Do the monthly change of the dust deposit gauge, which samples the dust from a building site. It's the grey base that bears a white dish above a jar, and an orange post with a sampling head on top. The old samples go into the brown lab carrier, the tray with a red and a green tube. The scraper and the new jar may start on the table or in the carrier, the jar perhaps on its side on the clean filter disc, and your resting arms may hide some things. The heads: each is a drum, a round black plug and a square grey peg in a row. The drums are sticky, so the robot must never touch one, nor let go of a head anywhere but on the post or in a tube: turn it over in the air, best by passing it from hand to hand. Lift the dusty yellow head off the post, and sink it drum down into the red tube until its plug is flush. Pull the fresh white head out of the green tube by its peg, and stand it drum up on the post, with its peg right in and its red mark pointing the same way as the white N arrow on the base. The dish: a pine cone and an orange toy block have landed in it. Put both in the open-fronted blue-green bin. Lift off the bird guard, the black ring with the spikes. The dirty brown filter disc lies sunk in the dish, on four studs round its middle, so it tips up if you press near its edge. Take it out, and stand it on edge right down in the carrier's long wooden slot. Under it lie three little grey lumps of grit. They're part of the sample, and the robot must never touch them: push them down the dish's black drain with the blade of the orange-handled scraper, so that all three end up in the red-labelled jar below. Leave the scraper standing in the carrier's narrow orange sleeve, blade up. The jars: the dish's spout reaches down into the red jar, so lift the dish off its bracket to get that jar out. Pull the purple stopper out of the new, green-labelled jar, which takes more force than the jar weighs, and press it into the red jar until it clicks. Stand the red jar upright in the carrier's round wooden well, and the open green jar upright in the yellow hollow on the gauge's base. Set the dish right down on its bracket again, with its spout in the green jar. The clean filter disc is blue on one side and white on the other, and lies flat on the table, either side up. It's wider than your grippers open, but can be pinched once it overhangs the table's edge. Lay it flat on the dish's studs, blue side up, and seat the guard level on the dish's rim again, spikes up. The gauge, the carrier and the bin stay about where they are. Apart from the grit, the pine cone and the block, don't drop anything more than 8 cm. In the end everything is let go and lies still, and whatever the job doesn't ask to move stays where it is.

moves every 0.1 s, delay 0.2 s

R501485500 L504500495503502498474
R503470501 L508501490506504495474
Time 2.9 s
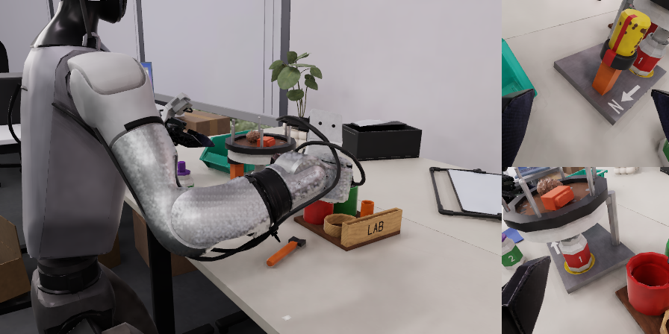C516 R521548426490518598598519506084e485542358 L476556490589535471478477405084e403542470

R503463501500501499500 L510501487507505494485
R504461504498503496500 L511501486508506494500
R504461507495505494500 L512501484509507493500
R504466507495505494500 L511501486508506494500
R504472507494506493500 L511501486509506494500
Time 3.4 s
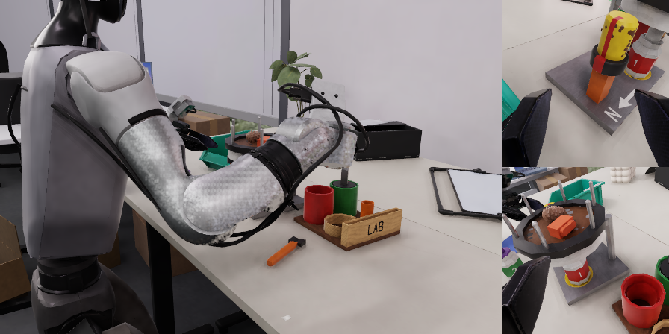C516 R523532428495523597599513502084e491537358 L480556485590529467469488406059e405544469

R505476507494507493500 L511500486509505494500
R505477507493507492500 L511501486508505494500
R504487504495505496500 L507500490505504496500
R504491503496504497460 L504500495503503498500
R503492503496504497460 L501501498
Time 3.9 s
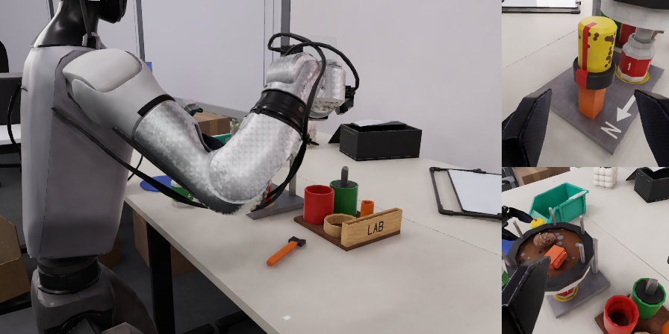C516 R524522431505530595600503494084e497531361 L483556480590526464463500407059e406546467

R503489504496503496464 L501500498
R503491503497503497483 L501500498
R503493502497503498494 L501500498
R503494502497503498500
R502493502497503498500
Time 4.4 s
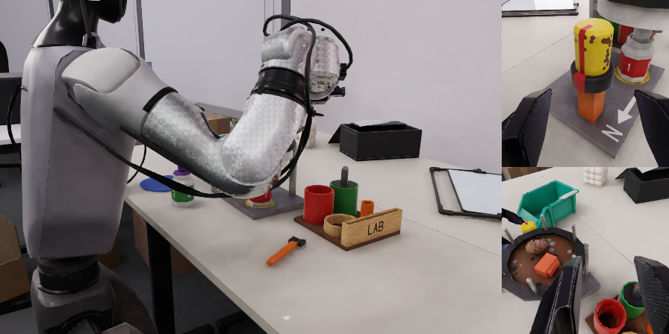C516 R526518433510534593599497490037e500527363 L484557480590526464462500407059e407546467

R503494502497503498500
R502496501
R502499500
hold
hold
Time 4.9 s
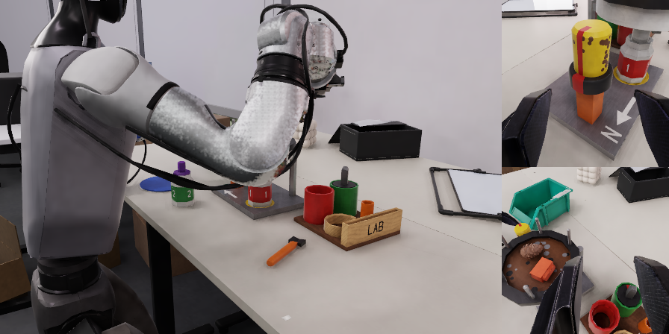C516 R526516433513537592599495488037e502524365 L484556480589526464462501407059e407546467

R502499500
R502499499
hold
hold
hold
hold
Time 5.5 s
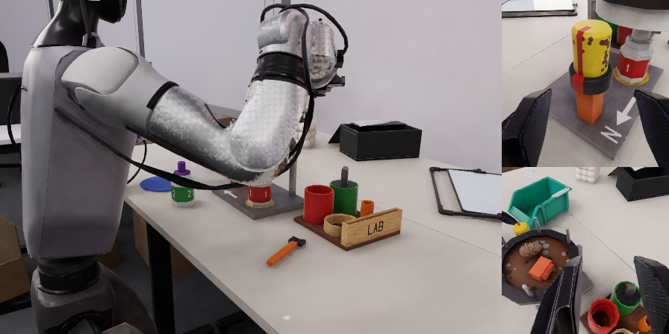C516 R526516433514537592599495487037e502524365 L484556480589526464462501407059e408547467

L509503496
L516505494
L519507492499501501500
L511508496
L509507497
L509506497
L510505497
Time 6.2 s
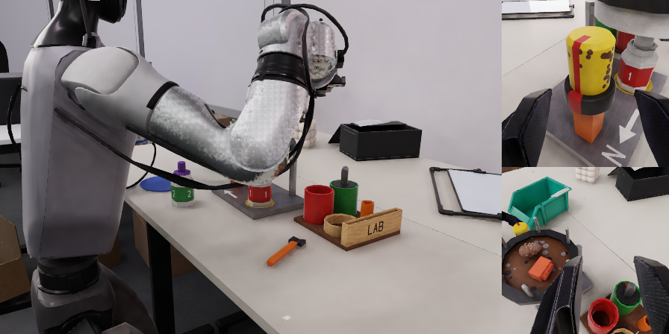C516 R526516433514537592599495487037e502524365 L490558477589526462460500408059e411548467

L508505497
L507505498499500500500
L508504497
L508504497
L506502498
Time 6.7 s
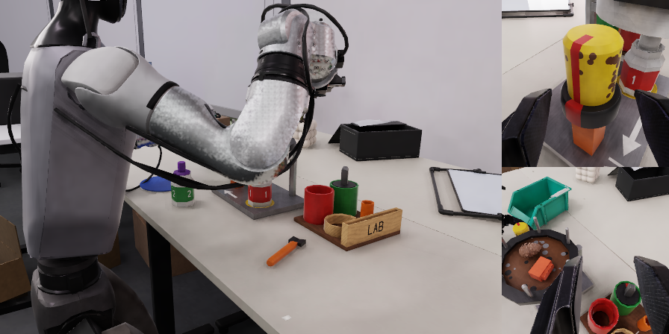C516 R526516433514537592599495487037e502524365 L494560475589525461460499408059e414549467

L503502499
hold
hold
hold
L501500501500500500460
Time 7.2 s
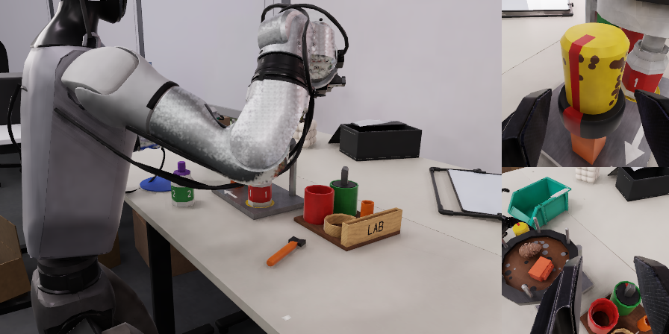C516 R526516433514537592599495487037e502524365 L495560475589526461460499408059e415549467

L501500500500500500460
L500500500500500500460
L500500500500501500460
L500500500500500500460
L500500500500500500460
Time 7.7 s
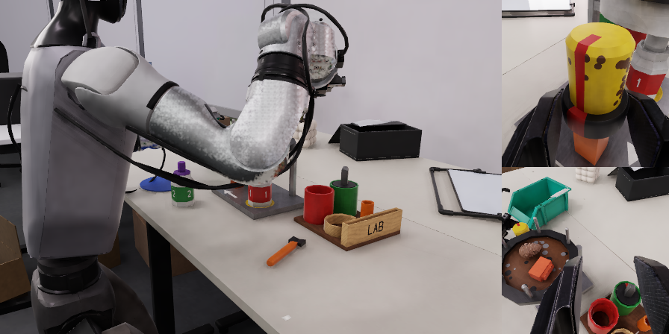C516 R526516433514537592599495487037e502524365 L495560475589526462461499408042e415549467

hold
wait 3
R498492513504503495492 L499493500
R496484526509505491492 L499486500
R495485526508505491494 L500484500
R493488522507507488500 L500478501
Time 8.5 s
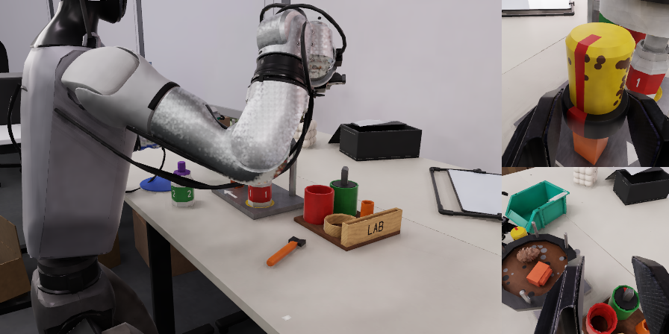C516 R526513438517531594598491485030e502526368 L495559475588527462461500408042e415548468

R490490521507509485500 L500474501
R483492522508507482500e495515514 L498468501494502499490
R481494518508507480500e493514505 L497465501489502498490
R477497516508504479500 L495464502483503498490
R473497516508501479500 L493464502479503498490
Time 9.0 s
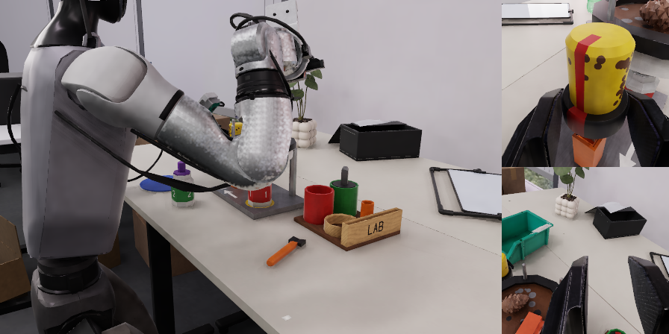C516 R522508446533514593592472471028e501532377 L495550475588525459459495409042e416546471

R478497513508500478500 L493463503477503498490
R479498512508499478500 L494463504476503499490
R481499511508498478500 L498462505476504499490
R481498511509496478500 L501462505476505499490
R484497511509495478500 L504462505476505499490
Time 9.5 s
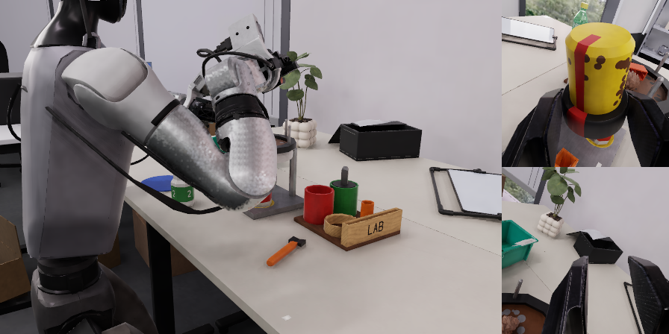C516 R513508452535493593579449467028e497536373 L493535475586511450455468417042e419543474

R487498512508495478500 L505463505476505499490
R489497513508493478500 L508463506476504500490
R492498513507493479500 L510463506476505500490
R495498514507491479500 L514463505476506500490
R497497515507491480500 L516464505476506500490
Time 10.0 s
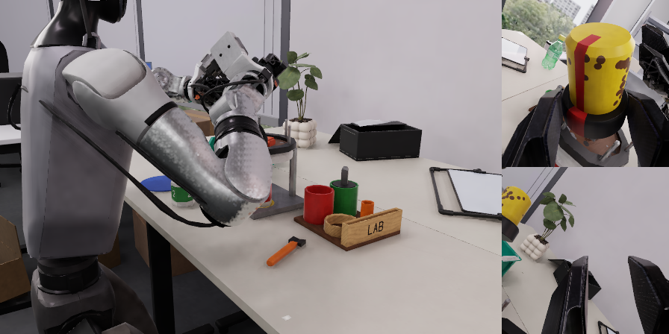C516 R509506457523473594563430465028e496537371 L496519477582493443450443435042e429537478

R500496516507489480500 L519466504476506501490
R501496516506489482500 L519468504477506502490
R501499511504492487500 L514478503484505501490
R502500510503493490500 L512483502486504501490
R502498510503494490500 L513485501487504501490
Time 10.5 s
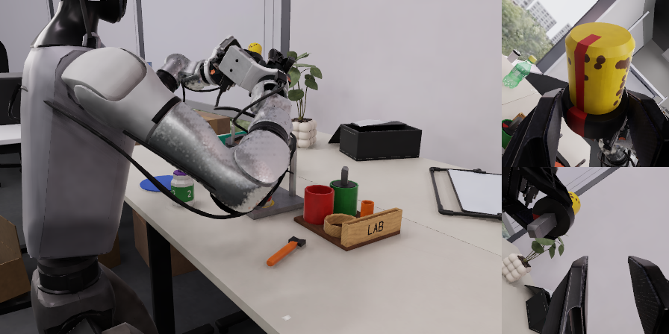C516 R510504463501461592546418465028e499535376 L505505478578477442448425459042e441530480

R503496510504494490500 L513482499487504501490e510484502
R502499507503495493500 L511484501489503500490e506486503
R500500504502496496500 L510488499491503500490
R498500502 L510489498492503500490
R498499501 L508491498492502501490
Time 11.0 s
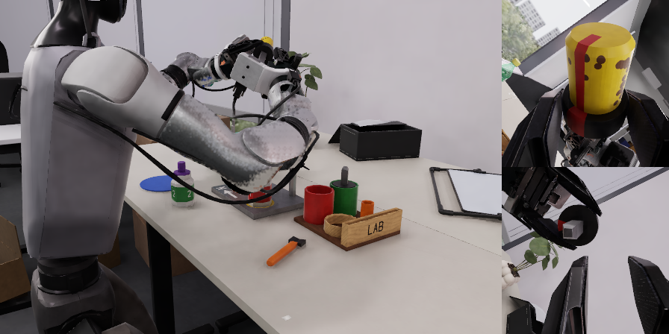C516 R512503467490459591537414465028e501532382 L510502479577471443450418473042e445525480

R497498501 L508491497492503501490
R497497501 L507489497492503500490
R496497501 L507488498493502500490
R497497500 L505491498495502500490
R498498500 L501491498497502498490
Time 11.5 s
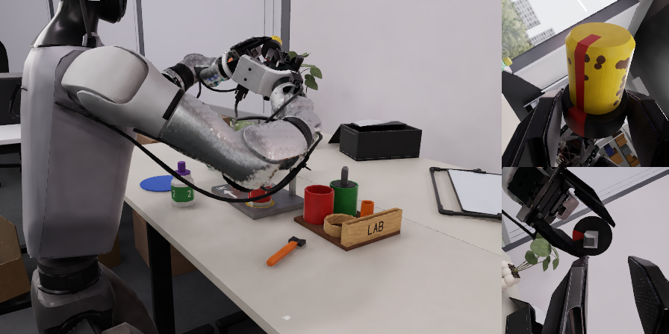C516 R511504467489458590537414465028e501531383 L514501478578469445453413482042e448523479

L499492499499501498490
L499493499
L499493499
L499492499500501497490
L499492499
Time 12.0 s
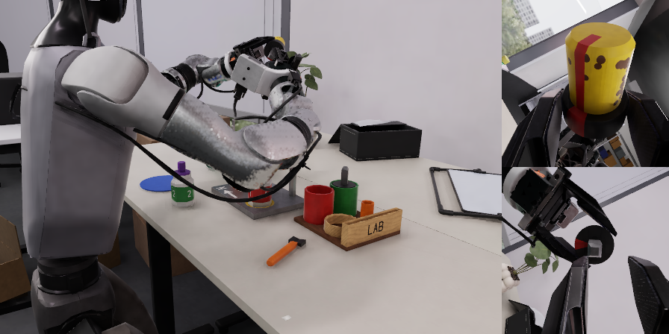C516 R511503467488458590537414465028e501531383 L514500478577468445453413485042e449522479

L500495499
hold
hold
hold
hold
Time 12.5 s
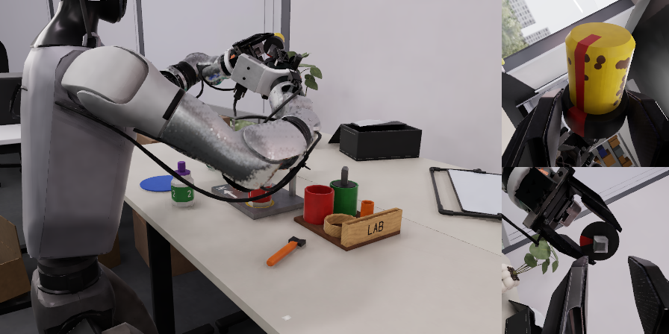C516 R511503467488458590537414465028e501531384 L514499478576467444452414485042e449521479

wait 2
R500497508
R500495514500500501500
R501496517
R503501510
R502501509
R501500508
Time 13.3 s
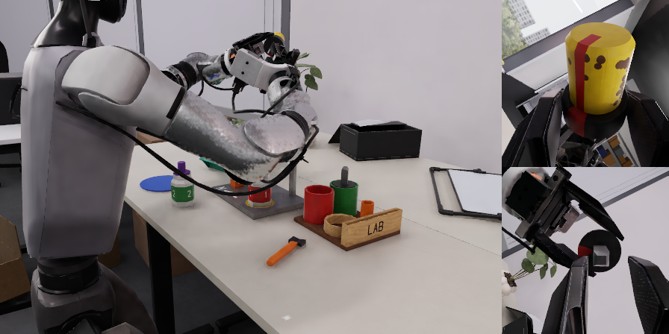C516 R510501471488457589538415464028e501530388 L514498478576467444452414485042e449521479

R500499510
R501500509499500500500
R501501509
R500501508
R500500506
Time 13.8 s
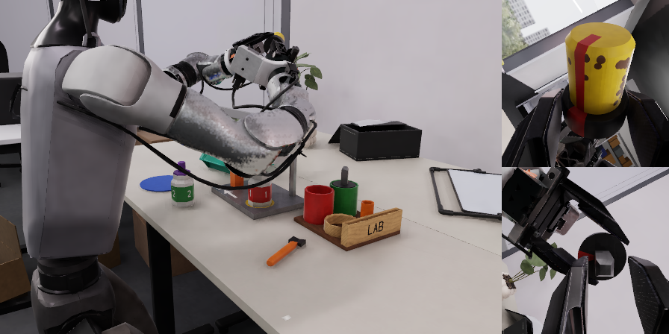C516 R511500475489457590539415464028e501529391 L514498478576467444452414485042e449521479

R499501504
R500502502
R499502501500500499472
R499502500500500499472
R499502500499500499484
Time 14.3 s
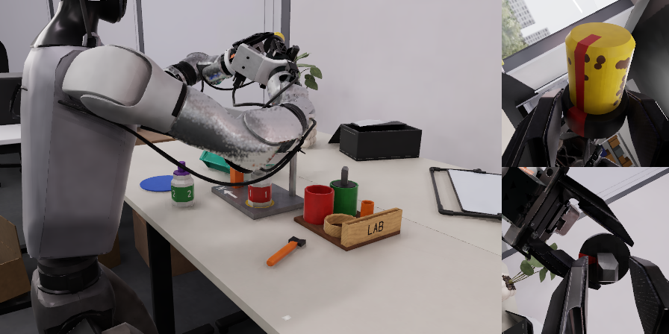C516 R511499476489457590540415464016e501528393 L514498478576467444452414485042e449521479

R499501500500500499489
R499501500500500499489
R499501500500500499489
hold
hold
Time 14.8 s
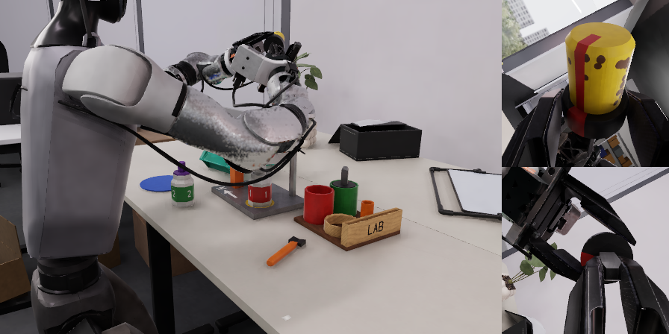C516 R511499476489457590539415464012e501528393 L514498478576466444451414485042e449521479

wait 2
L500501500500500500516
L500501500500500500516
L500501500500500500514
R502499500
R502499500
R502499500
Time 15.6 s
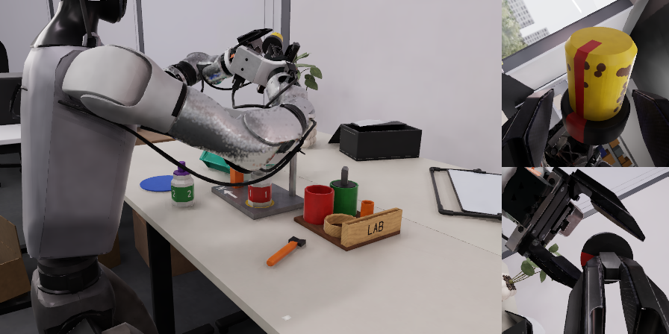C516 R510500477488457590538415465012e501528393 L514498478576466444451414485056e448521480

hold
L489506509
L477510517
L473513520
R504503497493501505490 L483508511
R508507494487502510490 L494504503
R509509490483503514490
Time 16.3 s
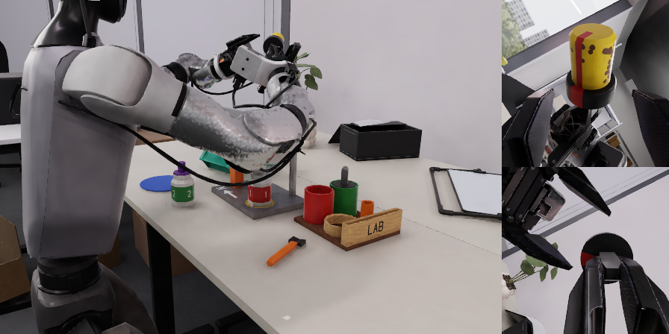C516 R511501476489459591539415466012e501528391 L507501483576466445451414485056e444521482

R509508491483503515490
R509508491482503514490
R509509491482504514490
R510511490482505514490
R510511490482505514490
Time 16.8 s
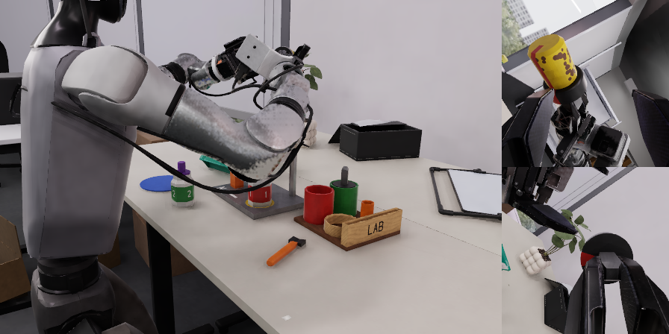C516 R516505472500484599555418486012e503527384 L506502483576466444451414485056e443521482

R511512489482505514490 Le494499503
R511510489482505513490 Le494498503
R511511488482506513490 L500498500
R511512488481506513490 L501499499
R511514487481507513490
